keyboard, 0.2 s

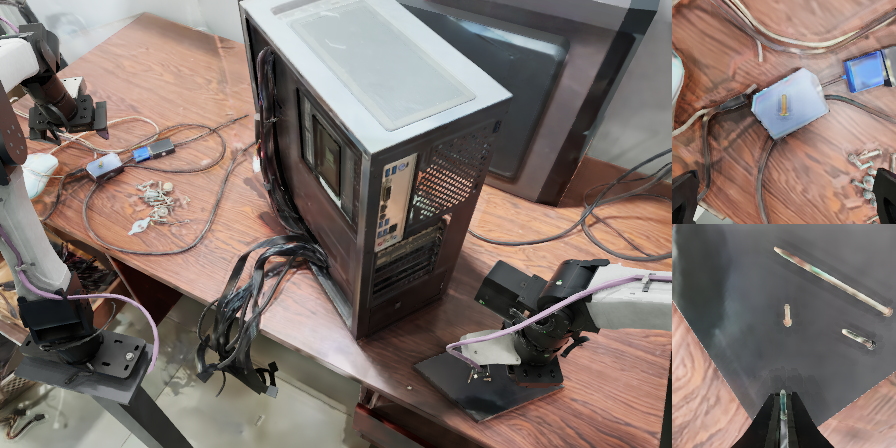R 287 775 301, 1 100 -1, 1 1 100, 3. L -518 699 764, -6 97 25, 98 0 19, 89. Camera 827, 0 79 61, 100 0 0

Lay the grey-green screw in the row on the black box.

R> a1 f2 w10 q23 x3
